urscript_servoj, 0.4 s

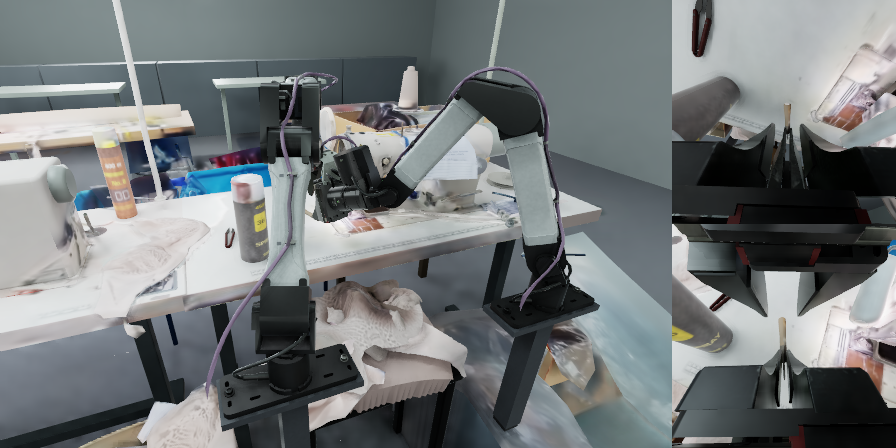R joints 46 111 56 33 23 8, 396 75 83, 87 35 -35, 37 -93 1, 7. L joints -20 132 130 -76 -12 -42, 445 97 125, 27 12 -96, 38 -92 -1, 36. Camera -394 322 480, 83 -31 -46, -35 -94 0
servoj([0.8049, 1.9423, 0.9845, 0.5762, 0.3999, 0.1434]) # right
rq_move(236) # right
servoj([-0.3558, 2.3044, 2.2707, -1.3211, -0.2076, -0.7257]) # left
rq_move(149) # left

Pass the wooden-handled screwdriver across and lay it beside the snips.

rq_move(255) # right
servoj([-0.3419, 2.3443, 2.2450, -1.3061, -0.1587, -0.7181]) # left
rq_move(146) # left
